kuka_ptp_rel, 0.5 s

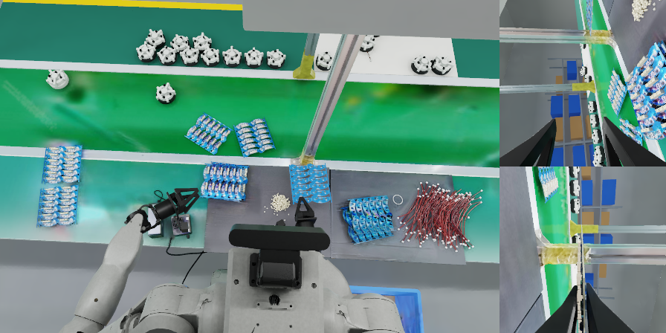R joints 31 -27 25 120 77 -27 -5, 397 -123 135, 99 13 -10, 10 0 99, 8. L joints -38 47 9 -117 -57 -41 -8, 381 257 204, 55 -82 -14, -10 10 -99, 45. Camera 41 45 1424, 35 2 -94, 5 -100 0

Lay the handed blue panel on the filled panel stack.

R: PTP_REL {A1 -1.82, A2 -1.66, A3 5.33, A4 0.31, A5 2.48, A6 6.42, A7 -3.06}
R: GRIP(0.0)
L: PTP_REL {A1 6.77, A2 0.59, A3 -11.50, A4 1.53, A5 -3.60, A6 5.82, A7 -4.26}
L: GRIP(45.4)
